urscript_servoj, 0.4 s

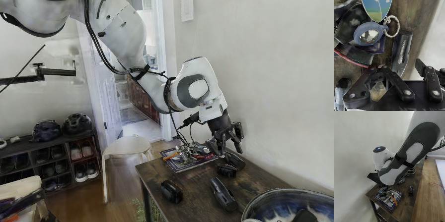R joints 31 52 -26 -95 3 156 102, 730 55 32, 26 -25 -93, 97 6 25, 58. Camera 296 -387 404, 39 86 -32, 90 -44 -7
servoj([0.5360, 0.9161, -0.4584, -1.6504, 0.0572, 2.7195, 1.7733])
rq_move(87)

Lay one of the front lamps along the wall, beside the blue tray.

servoj([0.5324, 0.9115, -0.4543, -1.6471, 0.0567, 2.7030, 1.7682])
rq_move(216)
